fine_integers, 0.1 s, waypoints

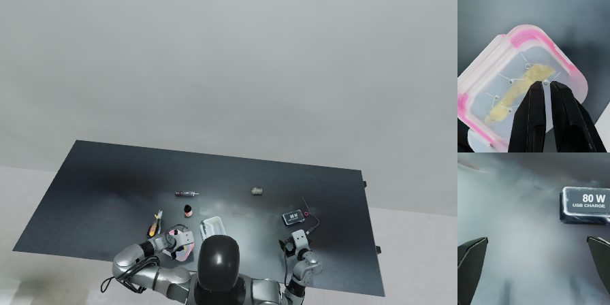R 238 -275 107, 72 32 -62, 40 -92 -2, 82. L 181 189 43, 11 -29 -95, -93 -36 1, 6. Camera -98 -9 1217, 57 2 -82, 7 -100 2
23845,-27465,10721,-26079,-5317,-12641,8180,18141,18948,4261,24154,-16627,3811,649

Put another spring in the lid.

23852,-27479,10735,-26086,-5320,-12649,8180,17311,20311,1939,24227,-16740,3634,116
